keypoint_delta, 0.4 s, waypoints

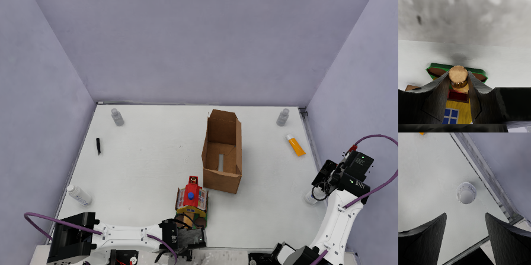R 444 795 304, 34 82 45, 80 0 -60, 60. L -57 947 176, 14 99 9, -99 14 7, 28. Camera 980, -1 83 56, 100 1 0

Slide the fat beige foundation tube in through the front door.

R500500500504500498497500503 L506492498535495496479502500
